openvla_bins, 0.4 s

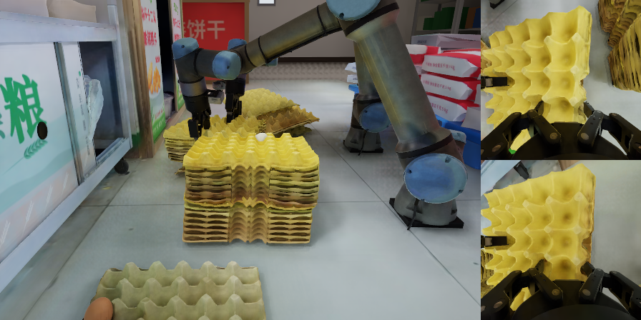R -29 -137 1328, -7 100 -2, 23 3 97, 87. L -123 -78 1159, 10 78 62, -21 62 -76, 87. Camera 453, 0 -94 -33

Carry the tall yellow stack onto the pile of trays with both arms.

128 127 128 128 128 129 137 128 126 127 128 130 129 138
